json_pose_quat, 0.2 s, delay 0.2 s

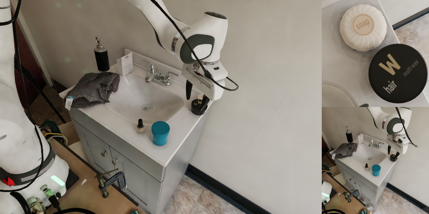R 521 -274 71, 0 -3 -100, -46 -89 2, 79. Camera -31 -419 548, 63 35 -69, 54 -84 7
{"arm": {"position": [0.521, -0.274, 0.071], "rotation": [0.012, 0.971, -0.237, 0.004], "gripper": 0.079}}

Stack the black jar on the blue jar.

{"arm": {"position": [0.528, -0.270, 0.072], "rotation": [-0.002, 0.972, -0.236, 0.001], "gripper": 0.080}}
